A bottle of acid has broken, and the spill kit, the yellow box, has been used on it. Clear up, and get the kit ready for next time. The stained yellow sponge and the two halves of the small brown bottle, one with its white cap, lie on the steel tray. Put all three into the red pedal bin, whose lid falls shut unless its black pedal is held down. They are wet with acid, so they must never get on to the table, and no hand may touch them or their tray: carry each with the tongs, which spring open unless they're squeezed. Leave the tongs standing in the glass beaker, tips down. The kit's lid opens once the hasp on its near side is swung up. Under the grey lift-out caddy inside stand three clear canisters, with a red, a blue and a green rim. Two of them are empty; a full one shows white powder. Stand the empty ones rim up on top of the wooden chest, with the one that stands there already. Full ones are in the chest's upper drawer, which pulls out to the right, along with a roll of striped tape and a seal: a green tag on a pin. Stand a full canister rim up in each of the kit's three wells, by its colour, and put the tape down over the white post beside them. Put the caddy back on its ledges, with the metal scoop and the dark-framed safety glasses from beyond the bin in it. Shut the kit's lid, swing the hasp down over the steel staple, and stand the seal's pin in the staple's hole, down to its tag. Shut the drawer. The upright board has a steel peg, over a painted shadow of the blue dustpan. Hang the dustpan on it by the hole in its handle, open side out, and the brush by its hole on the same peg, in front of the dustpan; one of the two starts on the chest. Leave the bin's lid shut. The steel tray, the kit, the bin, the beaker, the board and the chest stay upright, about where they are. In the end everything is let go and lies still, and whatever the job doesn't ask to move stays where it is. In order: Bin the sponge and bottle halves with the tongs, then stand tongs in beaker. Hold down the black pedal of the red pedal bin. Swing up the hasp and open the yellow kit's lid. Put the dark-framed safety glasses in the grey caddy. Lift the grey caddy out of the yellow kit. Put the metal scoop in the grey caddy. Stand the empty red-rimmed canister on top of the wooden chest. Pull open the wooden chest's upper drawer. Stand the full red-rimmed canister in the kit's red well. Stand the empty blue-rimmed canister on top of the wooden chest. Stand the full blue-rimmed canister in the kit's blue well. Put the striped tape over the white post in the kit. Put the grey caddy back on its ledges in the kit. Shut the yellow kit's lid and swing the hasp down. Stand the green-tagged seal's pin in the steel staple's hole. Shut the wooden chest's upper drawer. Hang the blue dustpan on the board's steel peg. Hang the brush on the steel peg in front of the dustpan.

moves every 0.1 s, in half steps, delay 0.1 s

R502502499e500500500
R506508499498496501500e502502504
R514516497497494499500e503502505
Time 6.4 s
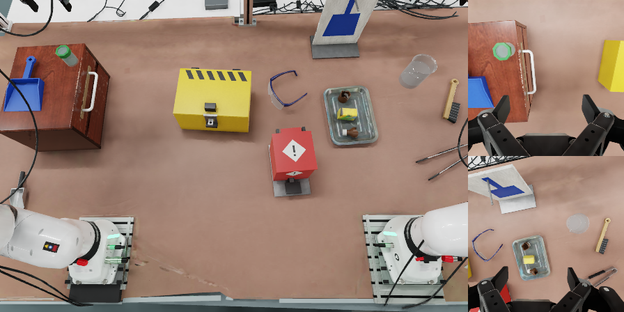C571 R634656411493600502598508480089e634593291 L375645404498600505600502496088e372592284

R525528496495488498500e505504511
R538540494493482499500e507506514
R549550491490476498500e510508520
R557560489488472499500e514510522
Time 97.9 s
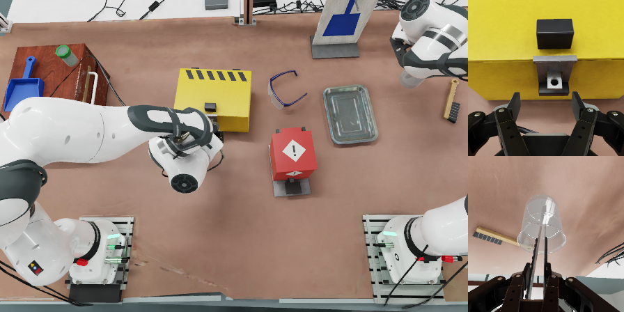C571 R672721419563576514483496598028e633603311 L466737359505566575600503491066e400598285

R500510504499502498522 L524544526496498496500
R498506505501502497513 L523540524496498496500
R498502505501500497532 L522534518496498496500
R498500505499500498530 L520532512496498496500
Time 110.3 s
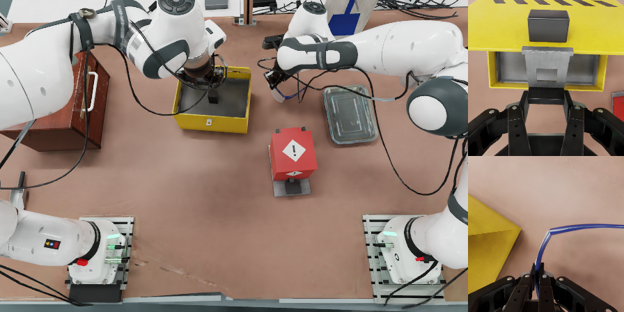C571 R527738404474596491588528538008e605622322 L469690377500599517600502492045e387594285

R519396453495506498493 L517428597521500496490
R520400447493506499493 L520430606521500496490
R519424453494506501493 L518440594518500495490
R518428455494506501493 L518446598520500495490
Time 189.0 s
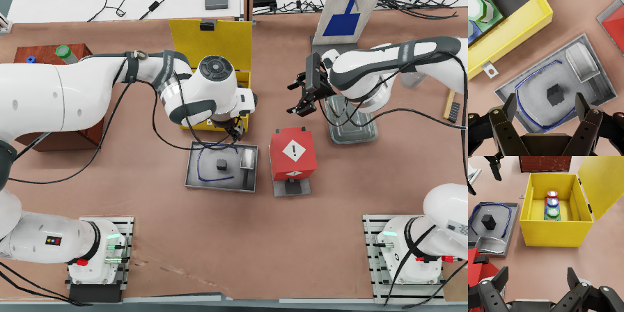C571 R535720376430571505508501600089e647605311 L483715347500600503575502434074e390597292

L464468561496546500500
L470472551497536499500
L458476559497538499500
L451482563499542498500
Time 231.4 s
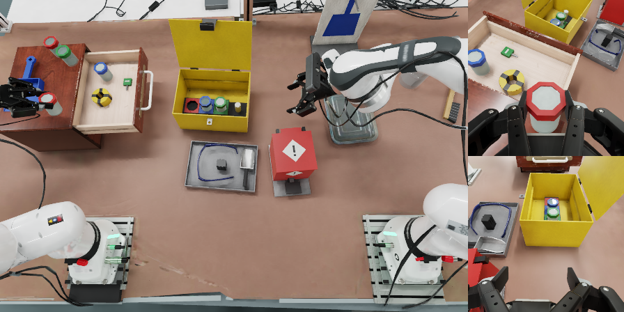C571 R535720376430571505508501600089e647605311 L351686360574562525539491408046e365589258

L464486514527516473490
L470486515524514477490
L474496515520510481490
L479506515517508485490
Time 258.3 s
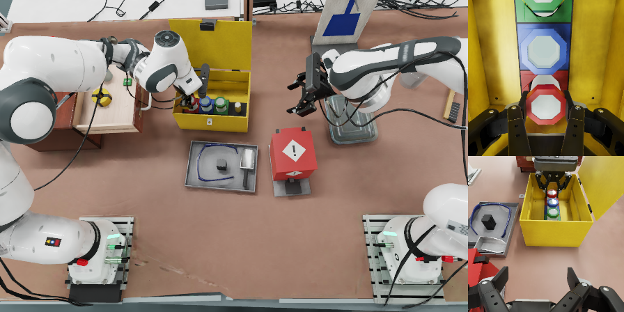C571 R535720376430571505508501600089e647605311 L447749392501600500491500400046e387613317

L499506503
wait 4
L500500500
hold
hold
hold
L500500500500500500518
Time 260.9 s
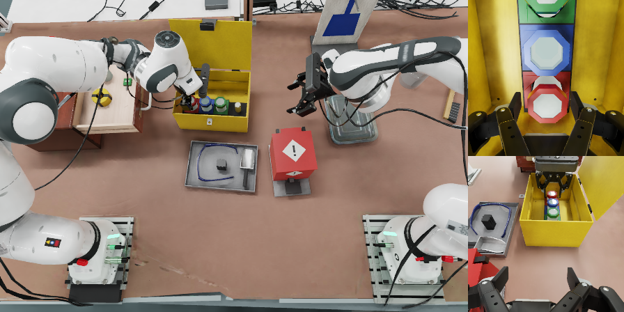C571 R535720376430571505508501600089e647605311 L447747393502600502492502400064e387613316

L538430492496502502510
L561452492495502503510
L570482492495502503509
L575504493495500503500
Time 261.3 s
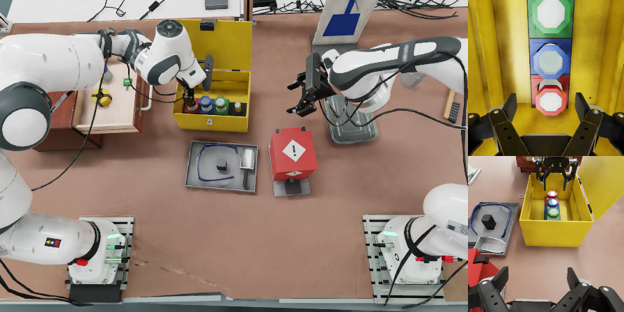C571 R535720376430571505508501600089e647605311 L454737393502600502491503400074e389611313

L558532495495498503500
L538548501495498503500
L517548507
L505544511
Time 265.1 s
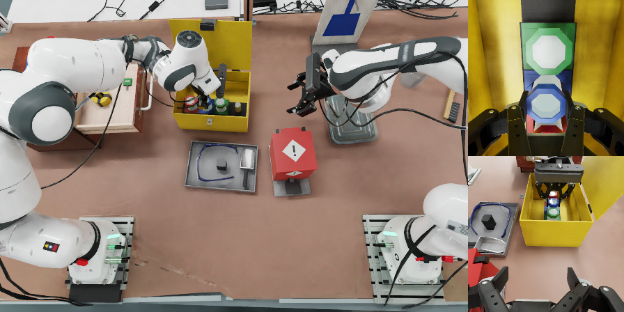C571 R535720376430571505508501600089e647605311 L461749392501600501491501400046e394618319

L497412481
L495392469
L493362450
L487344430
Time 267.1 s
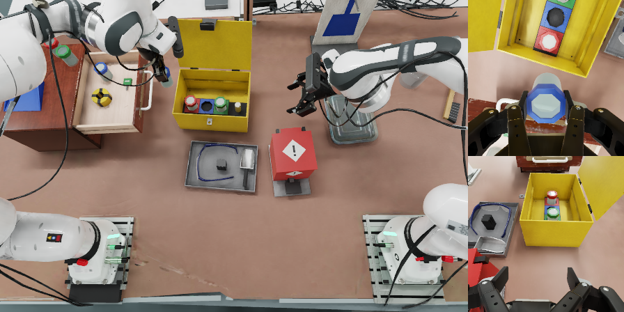C571 R535720376430571505508501600089e647605311 L431699391499600502525502403046e380594289

L437468482496476496490
L436466483496476496490
L434466484497474495490
L424464487497470495490
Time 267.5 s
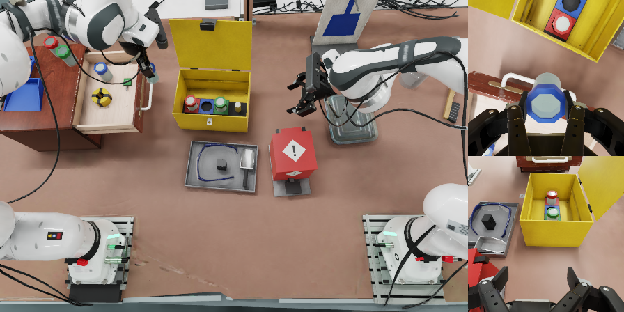C571 R535720376430571505508501600089e647605311 L421696393499600502535502407046e379593287

L440468483497476495490
L437468482496474496490
L436470483496472496490
L427468485497468495490
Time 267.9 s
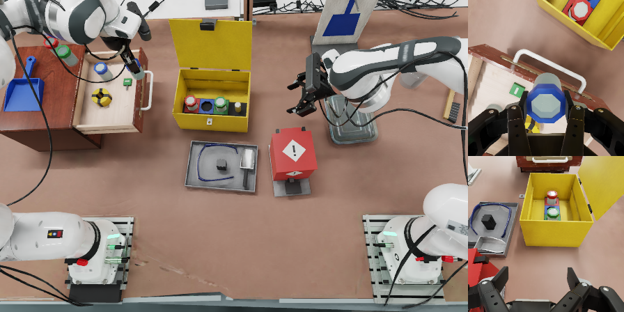C571 R535720376430571505508501600089e647605311 L407693396498600502550502413046e376592285

L445470485497476495490
L443470484497474495490
L440470483497472495490
L432468485497468495490
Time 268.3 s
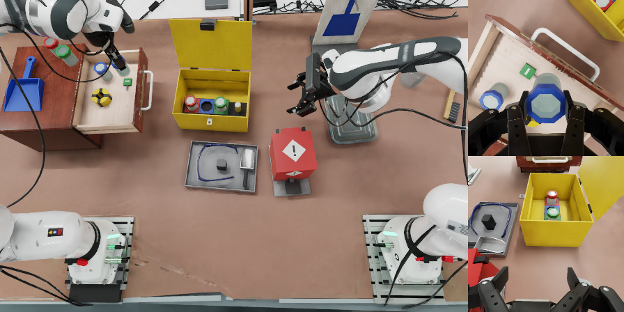C571 R535720376430571505508501600089e647605311 L396691398497600502561503421046e375592284

L449472483496476493490
L445472485498474492490
L444470486498472492490
L433468487499468494490
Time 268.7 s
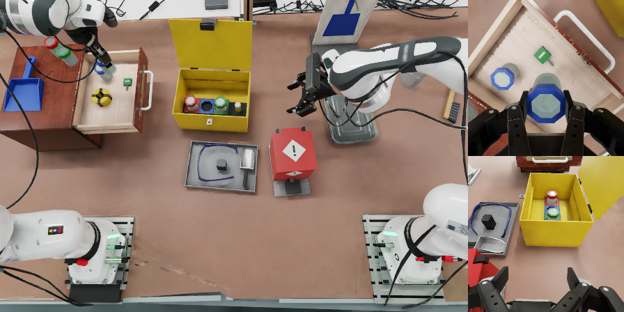C571 R535720376430571505508501600089e647605311 L385690398497600502571503429046e373592283

L454472485496476493490
L451472487496474493490
L447470489498472492490
L437468491498468492490
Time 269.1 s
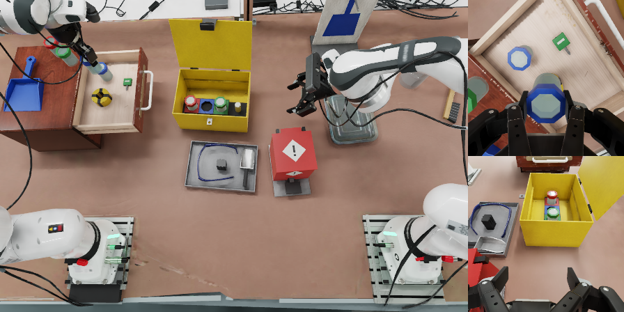C571 R535720376430571505508501600089e647605311 L374689399497600501580503440046e371591282

L428468494498466492490
L425468493498464492490
L430470495498464492490
L431472497498464492490
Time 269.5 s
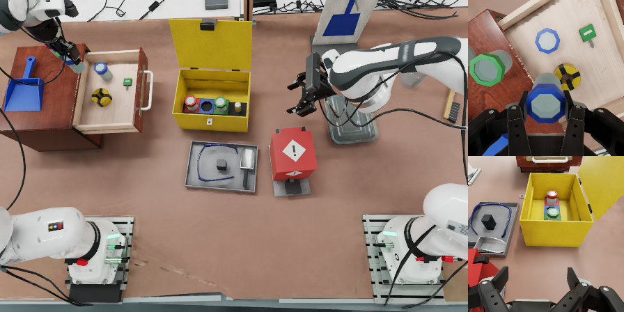C571 R535720376430571505508501600089e647605311 L359687399496600501589504455046e369591282

L433474500498464492490
L447478502498470492490
L452488506498472492490
L455496509498474492490
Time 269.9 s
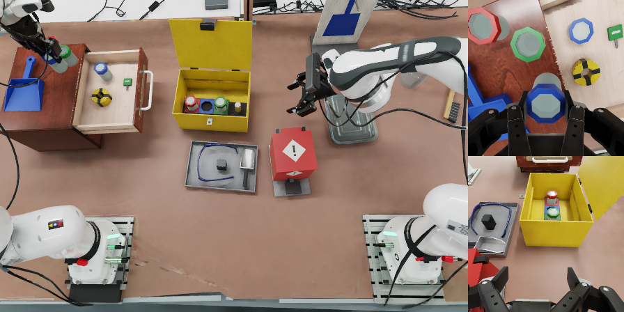C571 R535720376430571505508501600089e647605311 L346684398496600501596504472046e367591282

L465516511497478490490
L474532511497482490490
L491544513500488491490
L505544515500494491490
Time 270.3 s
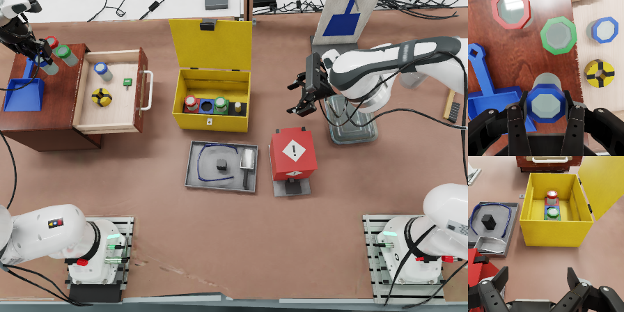C571 R535720376430571505508501600089e647605311 L337688398496600500599504484046e365592285

L514536515503498492490
L518530509503498492490
L519524506503498492490
L520520503503498492490
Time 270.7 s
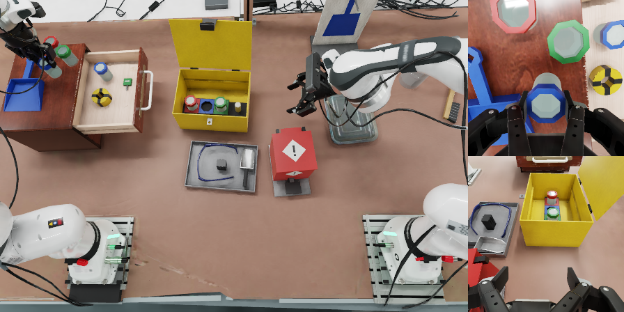C571 R535720376430571505508501600089e647605311 L337694399497600499599503485046e364593288

L519518502503500492490
L518518504503500492490
L518516504503500492490
L518516504504500494490
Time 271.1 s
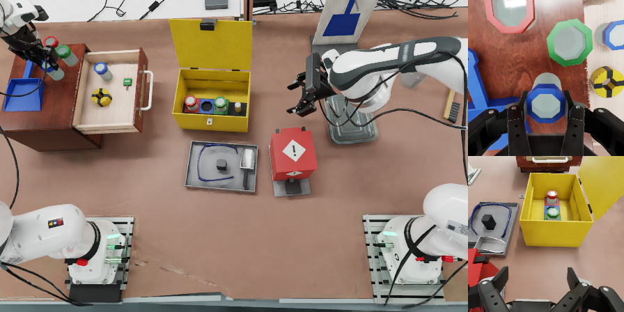C571 R535720376430571505508501600089e647605311 L337696399497600499599503485046e364594288

L518516504504500494490
L517512503504500494490
L517506503501500493490
L517502503501500493490
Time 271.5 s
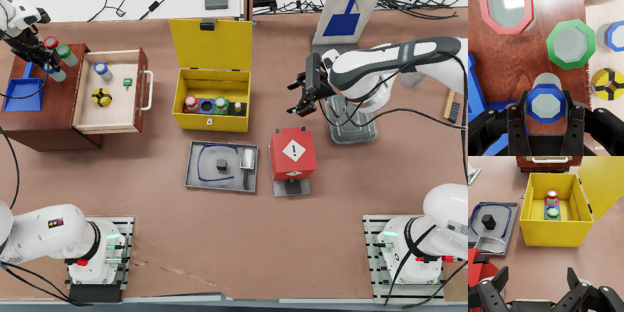C571 R535720376430571505508501600089e647605311 L337698399497600500599503485046e364594289

L517500503501500493490
L517500503501500493490
L517500503501500493490
L517500503501500493490
L514500502
L510500502
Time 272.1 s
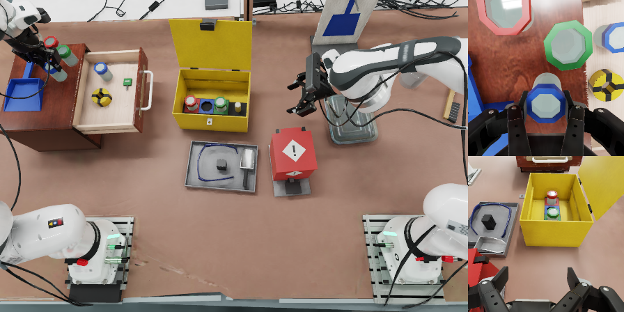C571 R535720376430571505508501600089e647605311 L338698399498600500599501486046e364594289

L507500501
L507500501
L504500500
L504500500
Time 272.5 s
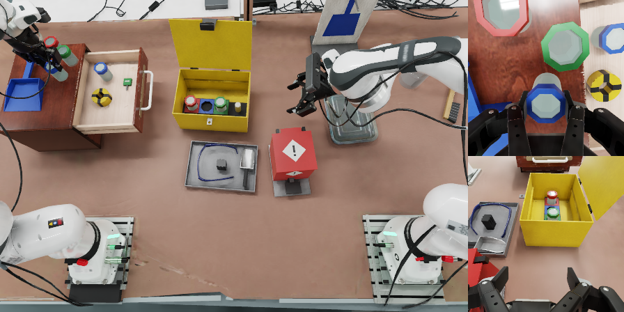C571 R535720376430571505508501600089e647605311 L338698400500600500599500486046e364594289

hold
hold
hold
hold
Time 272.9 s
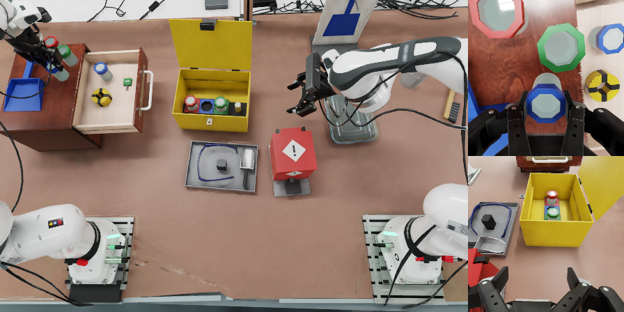C571 R535720376430571505508501600089e647605311 L339698400500600500599500485046e364594289

L496500497
L495500498500498500520
L495500498500498500520
L495500498500498500520
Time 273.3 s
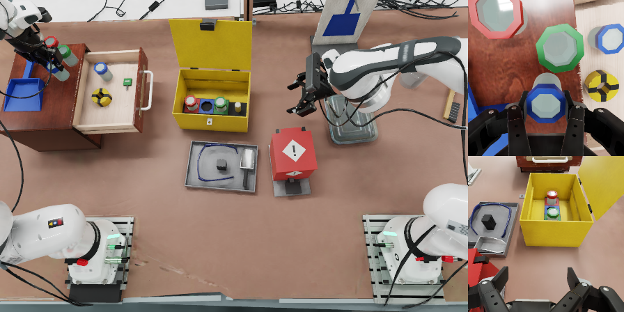C571 R535720376430571505508501600089e647605311 L339698400500600500599500485053e364594289

L496500497501500502513
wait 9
L497472499
L497446499
L500422500502504504500
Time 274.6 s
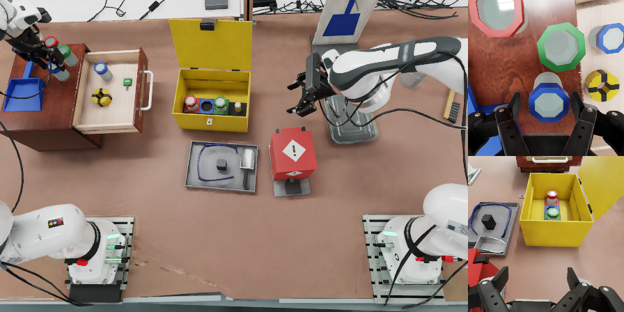C571 R535720376430571505508501600089e647605311 L339697400500600501599500485066e364593288

L502406499502508504500
L507412501504520504510
L510424502506528508510
L513438503510538511509
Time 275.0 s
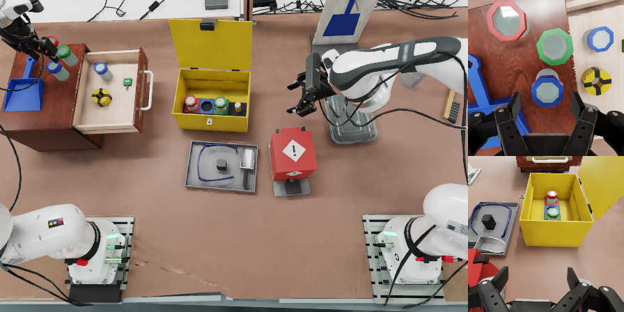C571 R535720376430571505508501600089e647605311 L340687401499600504598502480071e365592284

L517446503511544512500
L518450504514548515500
L521452505517548516500
L521456503519550515500
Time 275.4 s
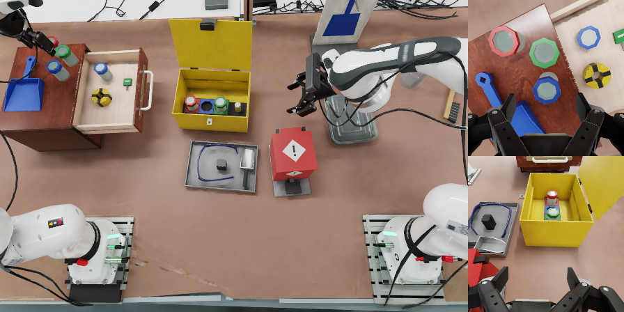C571 R535720376430571505508501600089e647605311 L342679403496599512591509459076e367591280

L522456500516550514500
L522470500513550513500
L525480501510552511500
L528504506505552509500
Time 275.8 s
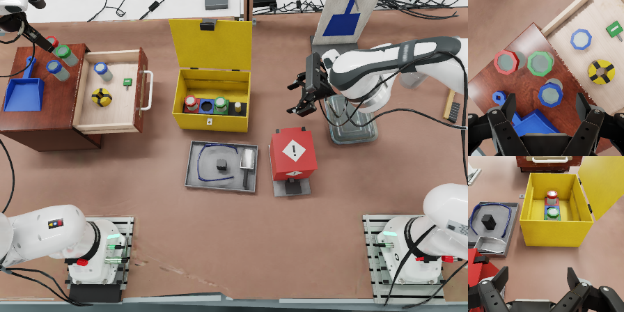C571 R535720376430571505508501600089e647605311 L346673404494598521576518438076e369590274

L532522511499552507500
L535544516493552504500
L538560521487550502500
L538576530482550500500
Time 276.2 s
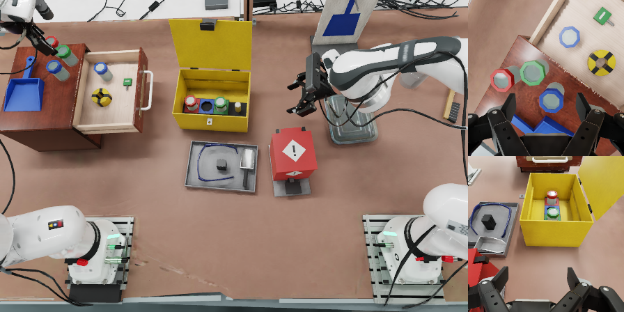C571 R535720376430571505508501600089e647605311 L349676404495598522555521419076e370590274

L539586537481550498500
L538584544480548497500
L534574545480544497500
L528550542485530496500
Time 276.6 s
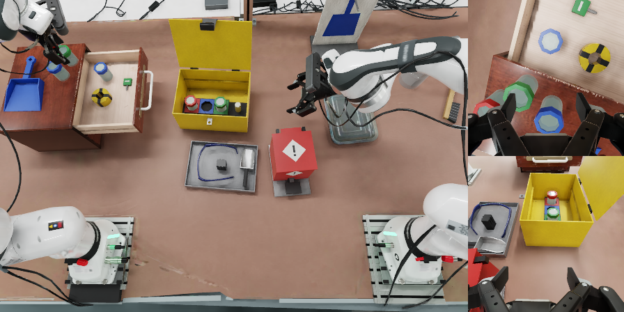C571 R535720376430571505508501600089e647605311 L355690406498599512530512405076e368591282

L523540537487526497500
L522532529487522497500
L515522521488518499500
L514522520488516499500
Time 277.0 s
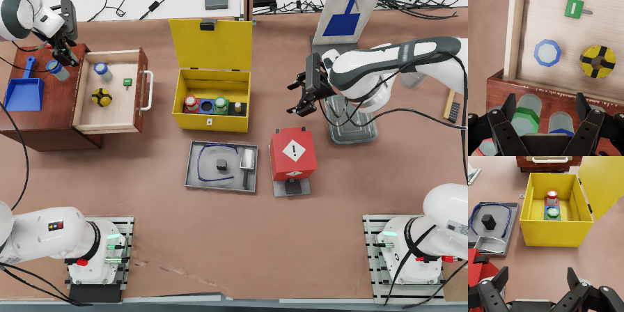C571 R535720376430571505508501600089e647605311 L358696409500600508518508402076e367594289

L512520519489516501500
L509518518491512500500
L507516519491512500500
L505516518491512500500
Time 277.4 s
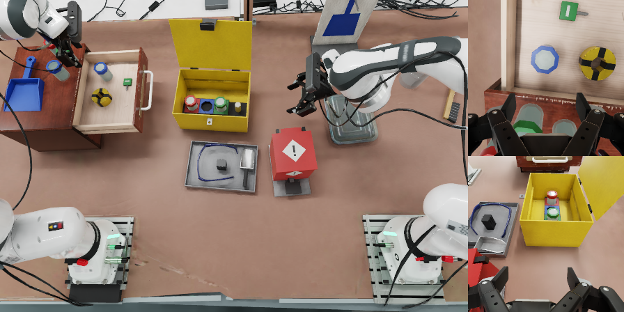C571 R535720376430571505508501600089e647605311 L359699410501600505512505401076e367595292

L505512518492510502500
L505512518492508502500
L504512516492508502500
L504512516492508502500
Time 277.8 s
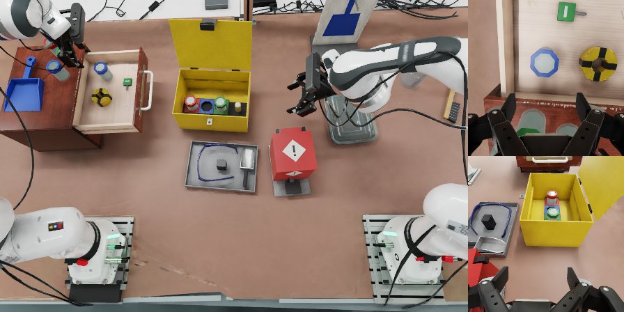C571 R535720376430571505508501600089e647605311 L360701410501600504508504400076e367596294

L501512515492508502500
L499508516492506502500
L498504514493504504500
L498502514495502503500
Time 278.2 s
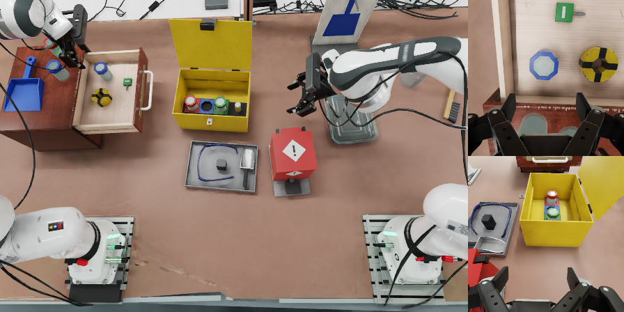C571 R535720376430571505508501600089e647605311 L360702411501600502505502400076e366596296

L500502513
L499502512
L499502512
L498502510
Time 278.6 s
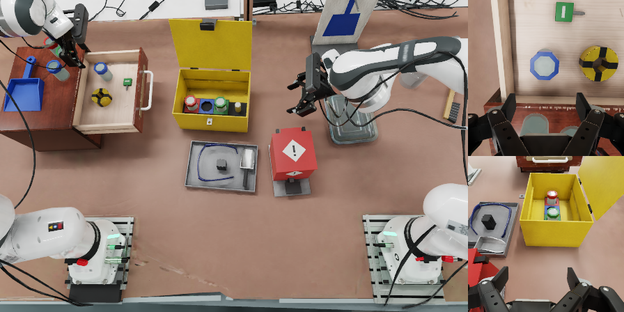C571 R535720376430571505508501600089e647605311 L361702412501600501504501400076e366597297

L496502506
L496500502
hold
L498498496
